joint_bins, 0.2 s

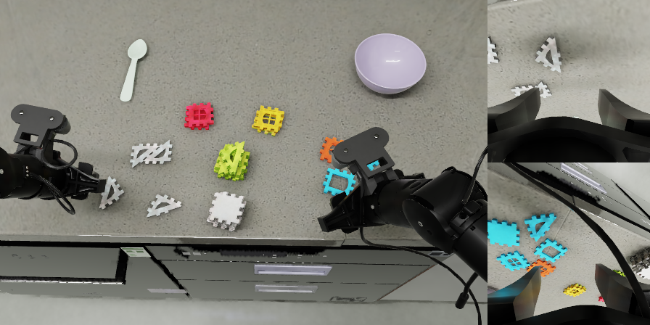R joints 32 71 -50 -4 48 10, 246 -154 105, 36 25 -90, -45 89 7, 62. L joints 3 73 -49 -7 47 18, 288 299 90, 43 -13 -89, 20 98 -5, 62. Camera 4 -5 715, 45 4 -89, 2 -100 -3

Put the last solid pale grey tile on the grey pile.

128 128 128 128 128 128 185 128 128 128 128 128 128 186
